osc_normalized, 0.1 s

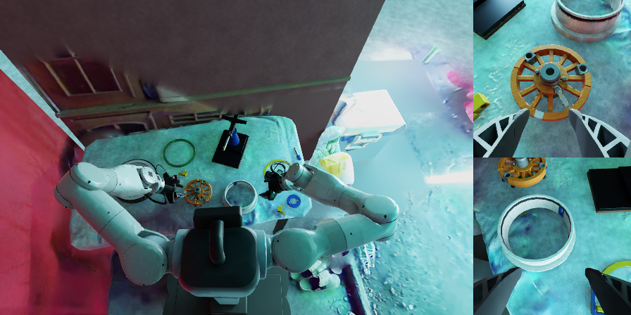R 347 -192 132, 21 50 -84, 92 -40 -1, 72. L 372 190 94, 14 -50 -85, -97 -25 -1, 44. Camera -169 -33 1320, 50 -3 -86, -5 -100 0

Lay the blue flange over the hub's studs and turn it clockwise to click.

[-0.028, -0.101, -0.014, -0.013, 0.009, -0.080, -0.94, 0.000, 0.000, 0.000, 0.000, 0.000, 0.000, -0.09]
